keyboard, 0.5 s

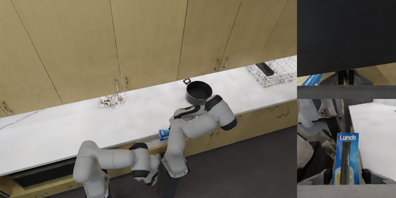R 191 1497 910, -58 77 -27, -29 11 95, 59. L 107 1659 786, 74 -10 66, -6 98 20, 9. Camera 1541, 0 76 65, 100 0 0

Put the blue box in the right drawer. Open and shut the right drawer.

R> f3 s1 x10 L> x9
